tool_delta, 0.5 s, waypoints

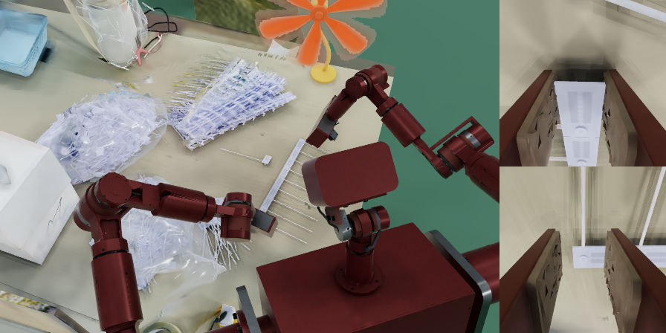R 194 1116 835, -27 95 14, -47 0 -88, 19. L 12 1145 552, 13 96 24, -89 0 46, 19. Camera 1161, 0 84 55, 100 0 0

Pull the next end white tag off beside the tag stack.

R511501524501500500496 L500501500500500500492
